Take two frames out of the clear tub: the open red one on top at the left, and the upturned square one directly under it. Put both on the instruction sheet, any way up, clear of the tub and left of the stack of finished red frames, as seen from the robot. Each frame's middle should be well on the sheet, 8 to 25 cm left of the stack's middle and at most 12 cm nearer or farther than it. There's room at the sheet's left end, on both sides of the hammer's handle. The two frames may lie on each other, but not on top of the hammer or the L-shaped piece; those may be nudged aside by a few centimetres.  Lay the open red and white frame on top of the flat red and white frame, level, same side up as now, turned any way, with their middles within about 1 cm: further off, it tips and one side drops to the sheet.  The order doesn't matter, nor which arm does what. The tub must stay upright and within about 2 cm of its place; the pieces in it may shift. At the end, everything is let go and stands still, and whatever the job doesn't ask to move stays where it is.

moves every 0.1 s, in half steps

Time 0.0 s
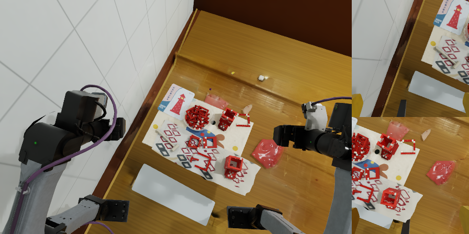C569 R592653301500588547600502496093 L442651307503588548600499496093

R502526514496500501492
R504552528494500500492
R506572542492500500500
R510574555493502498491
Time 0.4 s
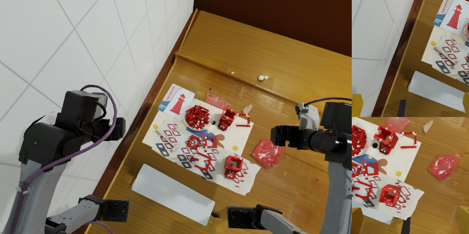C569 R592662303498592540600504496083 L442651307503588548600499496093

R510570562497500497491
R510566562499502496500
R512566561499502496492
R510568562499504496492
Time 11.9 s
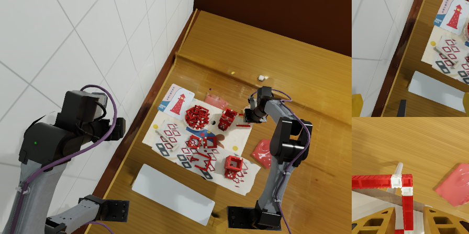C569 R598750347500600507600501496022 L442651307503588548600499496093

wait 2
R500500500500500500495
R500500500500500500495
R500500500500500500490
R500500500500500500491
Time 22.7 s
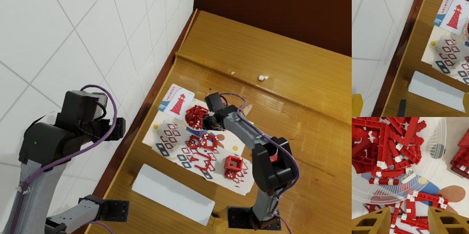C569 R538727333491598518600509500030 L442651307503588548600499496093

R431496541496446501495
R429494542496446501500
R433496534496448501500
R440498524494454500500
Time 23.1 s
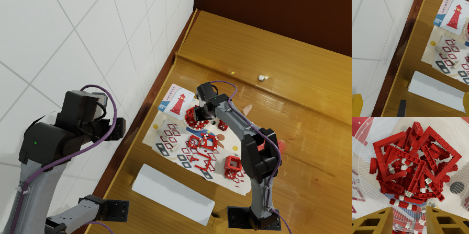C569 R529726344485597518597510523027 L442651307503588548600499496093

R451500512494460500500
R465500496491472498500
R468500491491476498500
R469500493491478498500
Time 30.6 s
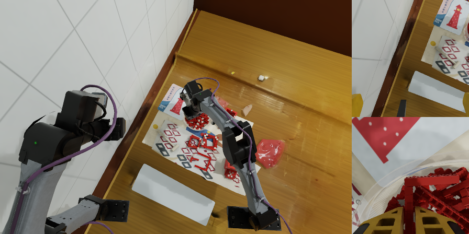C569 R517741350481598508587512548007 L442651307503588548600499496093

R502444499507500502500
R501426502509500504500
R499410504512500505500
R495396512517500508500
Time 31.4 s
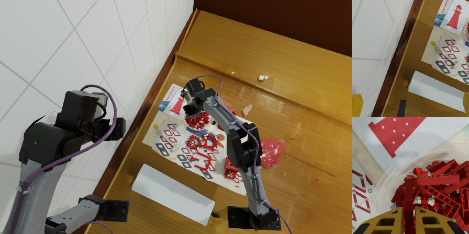C569 R517733349480597511587512548007 L442651307503588548600499496093

R496456509507500502500
R496456509507500502500
R496458509507500504500
R495460512509500504500
R495466512507500504500
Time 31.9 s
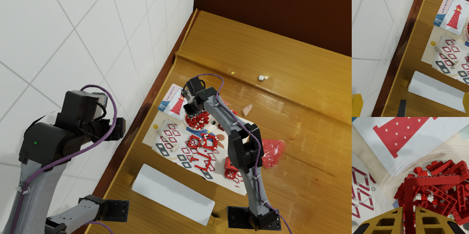C569 R517729350479597513587512549007 L442651307503588548600499496093

R498484507
R499498504
R500506500
R501506502
R500506500
R500506500
R500506500
R500506500
R500506500
R500506500
R502506499
R500506500
R500506500
R502506499
R502506499
R502506499
R485502477505488496500
R469498457511474495500
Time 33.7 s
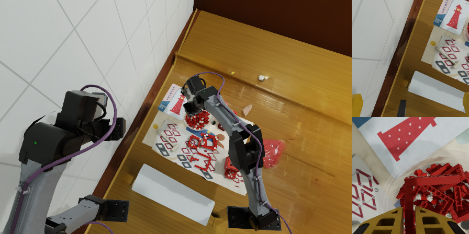C569 R517728349479597514586512550007 L442651307503588548600499496093

R455494438515464494500
R443474440524456497500
R440458457532454501500
R444456466536454502500
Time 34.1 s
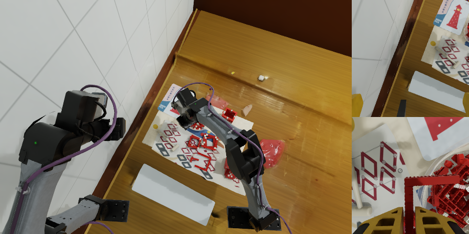C569 R509729335480597512574508566007 L442651307503588548600499496093

R453468474536454502500
R456484471534454501500
R462496476531458499500
R463502480531460499500
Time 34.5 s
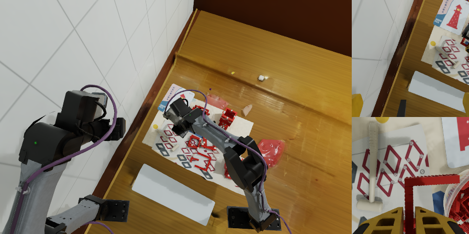C569 R503730328478596516559500581007 L442651307503588548600499496093

R468512489526472503500
R471516494522482504500
R478528502518490505500
R483542507516494506500
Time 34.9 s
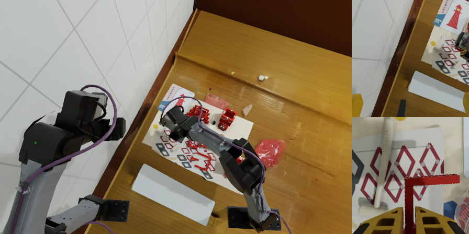C569 R499734325476595519552496585007 L442651307503588548600499496093

R488538508514496504500
R493548506508496500500
R497556505503496497500
R500564500500496494500
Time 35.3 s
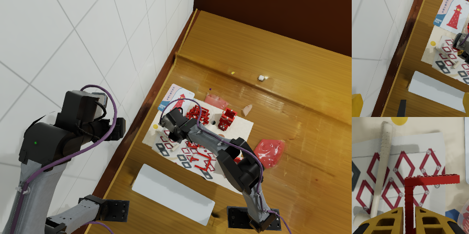C569 R498738325475595521552495586007 L442651307503588548600499496093

R502562499500496494500
R497550503
R494538508504496499500
R492532509
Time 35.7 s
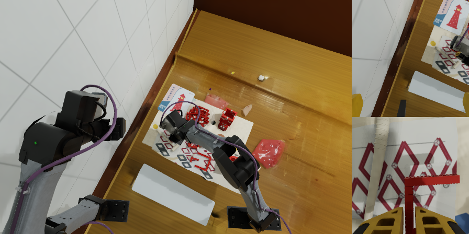C569 R499743324477596519552496586007 L442651307503588548600499496093

R494534508504496499500
R492532509
R491528511504496499500
R491524511
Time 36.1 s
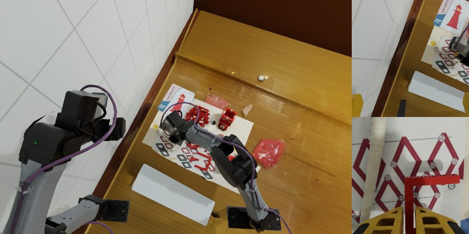C569 R499746324478596518551496586007 L442651307503588548600499496093

R491520511504496499500
R495520506
R497520503
R498520501
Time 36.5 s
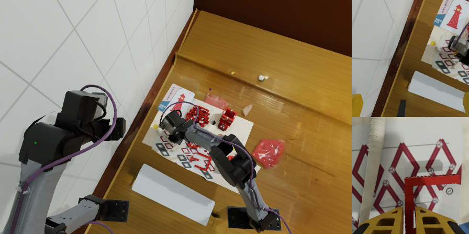C569 R498746325478596518551496586007 L442651307503588548600499496093

R500520500
R500520500
R498518501
R497510503
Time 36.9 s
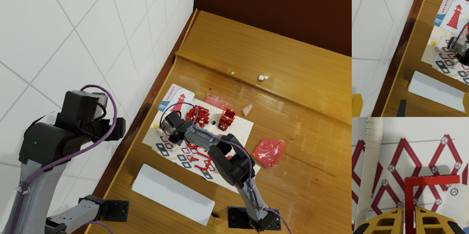C569 R499748325479596518550495586007 L442651307503588548600499496093

R497504505
R497500505
hold
hold
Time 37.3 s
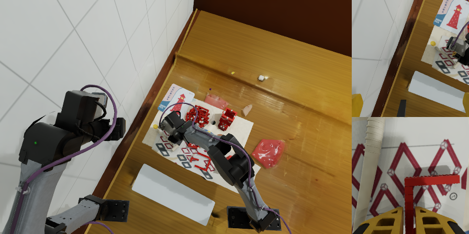C569 R498749325478596519550494587007 L442651307503588548600499496093

hold
hold
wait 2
R501500498500500500526
R501500498500500500526
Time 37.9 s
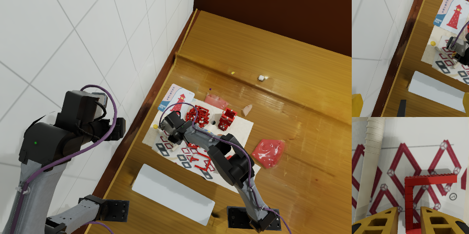C569 R498749325478596519550494587024 L442651307503588548600499496093

R501500498500500500515
R501500498
R503502497
hold
R503496497
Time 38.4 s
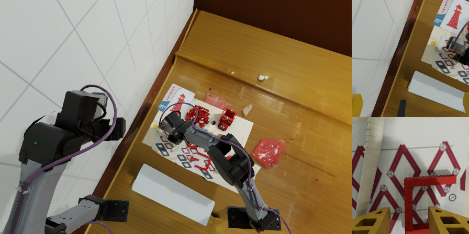C569 R498748326478596519550494587032 L442651307503588548600499496093

R503492497
R503478497502500501500
R503464497503500503500
R502440499508500506500
R497412503512500511500
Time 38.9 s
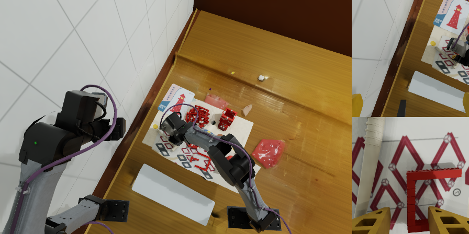C569 R499749324479596519550494587032 L442651307503588548600499496093

R496384507512500511500
R492366515512500511500
R503374518508500506500
R517388516502498501500
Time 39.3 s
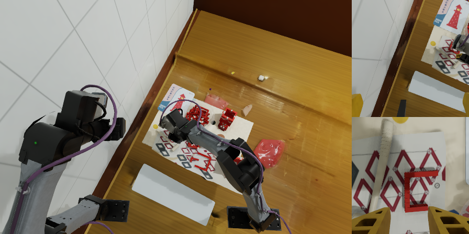C569 R498736325475594523549492587032 L442651307503588548600499496093

R531408520496486493500
R545420526490476486500
R560434535486470481500
R567458530481464478500
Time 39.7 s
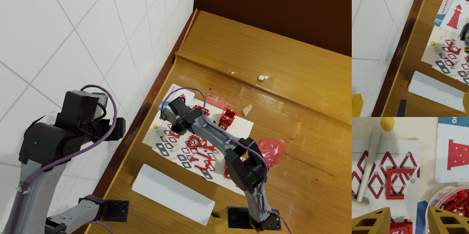C569 R502724334478595523541488591032 L442651307503588548600499496093

R575494515472460475495
R582524501466456470495
R564524483469466478500
R558514483472468481500
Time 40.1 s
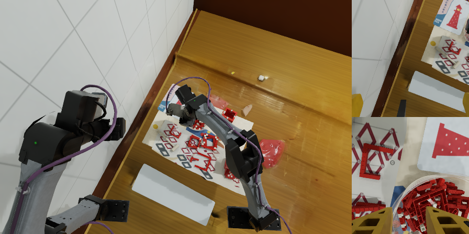C569 R512726339486598513524491597027 L442651307503588548600499496093

R550500487475472484500
R546496499477472486500
R543498491478482490500
R546502487478484488500
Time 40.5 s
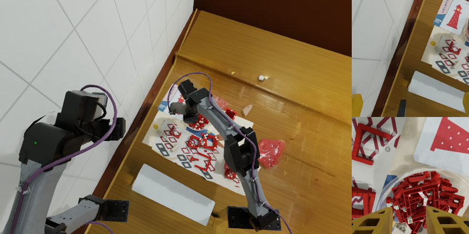C569 R515726342490599507511494599027 L442651307503588548600499496093

R542502481478486488495
R538500487480488489500
R538500487482490489500
R542500488482490489500
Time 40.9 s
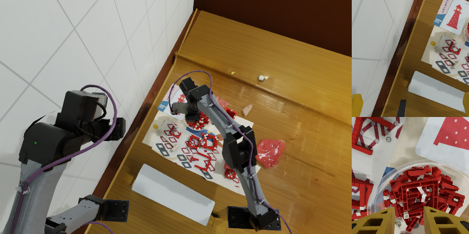C569 R518727343493600503505497600023 L442651307503588548600499496093

R542500488482490489500
R542500488482492489500
R539500484484494488500
R534498480485496490500
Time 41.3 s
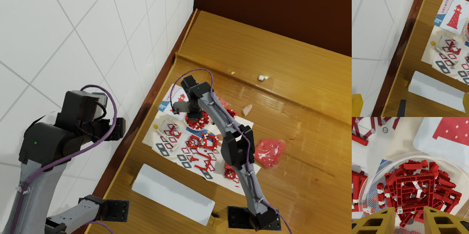C569 R520727345496600501500499600023 L442651307503588548600499496093

R529498477485498492500
R525496480486500494500
R522496483488502495500
R522496483488502495500
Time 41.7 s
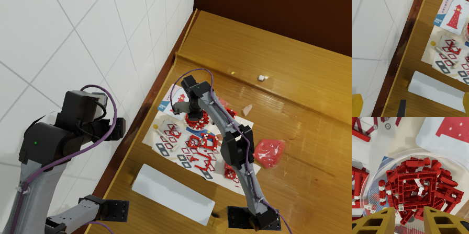C569 R521727344497600499499501600023 L442651307503588548600499496093

R522498481488502495500
R516498485491502496500
R509500487493502498500
R502500491
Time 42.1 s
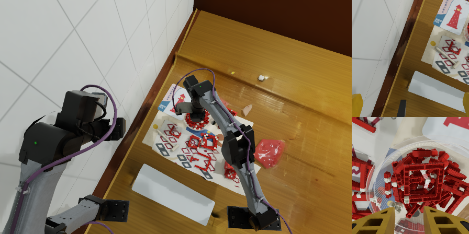C569 R524727343499600495500505600023 L442651307503588548600499496093

R499500496
hold
hold
R496500501
hold
R496500501
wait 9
R502518499
R504536501502502501500
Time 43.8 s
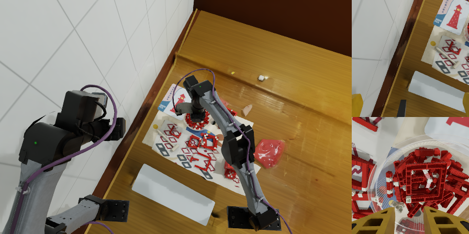C569 R524728342499600494500506600023 L442651307503588548600499496093

R504538499
R503532503
R498520513507502502500
R500516513505502503500
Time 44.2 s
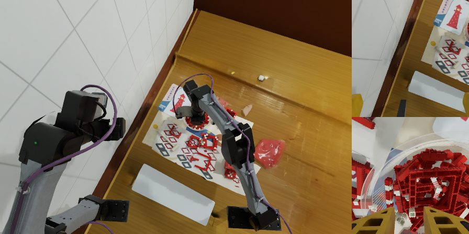C569 R524734341500600493500507600023 L442651307503588548600499496093

R502518508
R503524503500502500500
R504528501
R506532498
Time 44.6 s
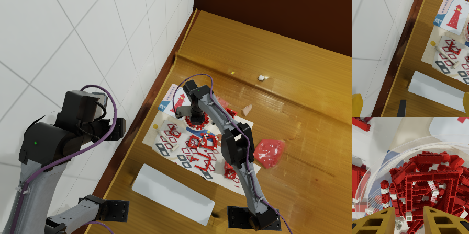C569 R524736342500600494500506600023 L442651307503588548600499496093

R506530498498502499500
R506528498
R506528498495502497500
R506526498
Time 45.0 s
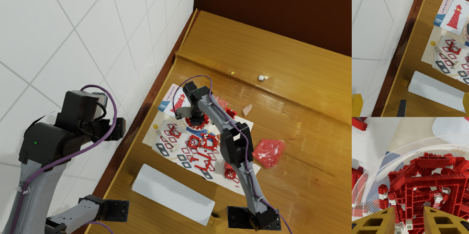C569 R524739341500600492500508600023 L442651307503588548600499496093

R504518501
R504506501
R503498503
R503498503
R503498503
R503498503
R502498501
R502498501
R502498501
R502498501
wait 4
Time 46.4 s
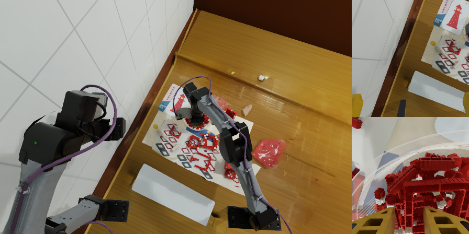C569 R525741341501600491501509600023 L442651307503588548600499496093

R500498500500500500495
R500498500500500500495
R500498500500500500490
R500498500500500500491
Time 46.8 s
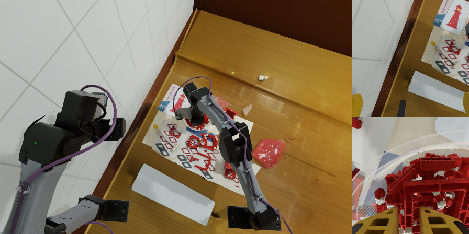C569 R525741341501600491501509600013 L442651307503588548600499496093

R500498500500500500492
R500498500500500500495
R500498500500500500495
R500498500500500500495
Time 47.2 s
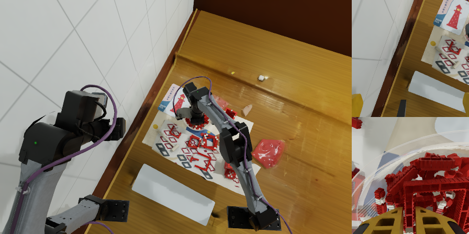C569 R525741341501600491501509600007 L442651307503588548600499496093

R500498500500500500495
R500498500500500500505
R500494500
R500488500502500501500
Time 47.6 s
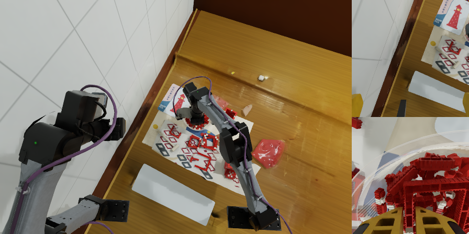C569 R525741341501600491501509600007 L442651307503588548600499496093

R500476500
R500464500505500503500
R500440500509500504500
R501416502512500507500
R490394503514500506500
R482386503512500507500
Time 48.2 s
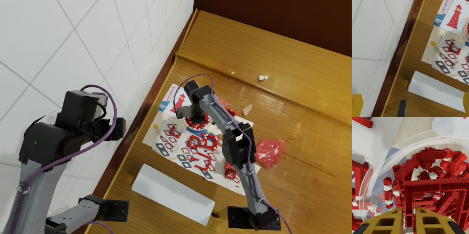C569 R525733341499600494501506600007 L442651307503588548600499496093

R463408482509510504500
R445430460507522504500
R428456440505528503500
R414476434506532505500
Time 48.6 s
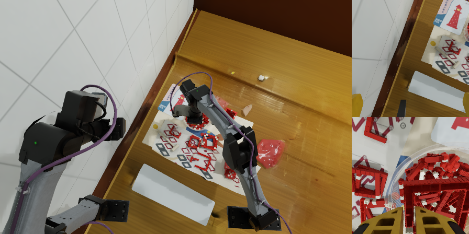C569 R519726336499600496511504599007 L442651307503588548600499496093

R409492445510534505500
R412500457512536507500
R414500463515538508500
R415494465517538510500
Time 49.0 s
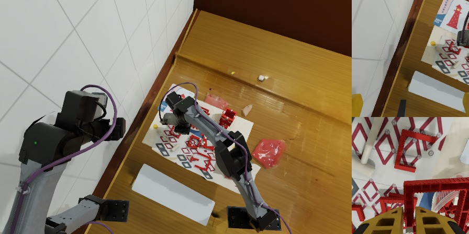C569 R507731326499600496527504596007 L442651307503588548600499496093

R436484481517528510500
R434482482519528509500
R430484481519530509500
R421490471519534507500
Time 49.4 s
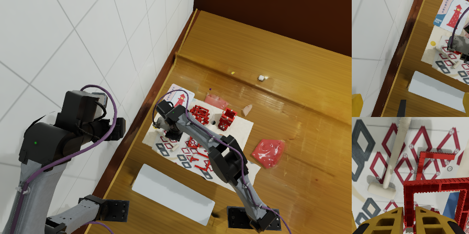C569 R498733320497600499540502591007 L442651307503588548600499496093

R435486477516526506500
R434494473516526506500
R434502475516530506500
R429510473518534503500
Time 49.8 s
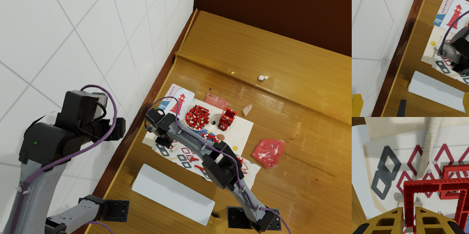C569 R488733314495600503552500585007 L442651307503588548600499496093

R426526467518534503500
R427538465515530502500
R439546476513526502500
R461554495510520499500
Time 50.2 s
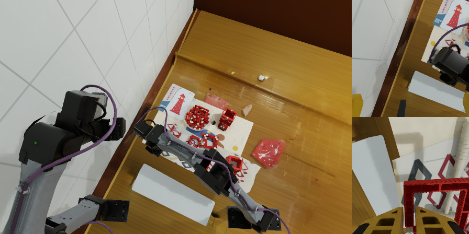C569 R479737306496600506562498578007 L442651307503588548600499496093

R478552511510512497500
R482546518510506497500
R487540518510504497500
R488534516510502497500
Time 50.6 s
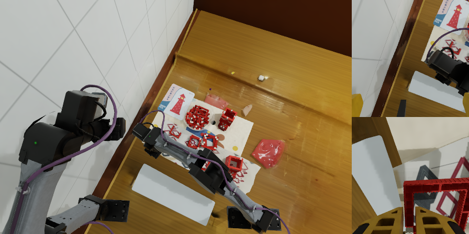C569 R478743306498600505565497576007 L442651307503588548600499496093

R488530516510500497500
R488526516510500497500
R487528514510500497500
R491530513507498496500
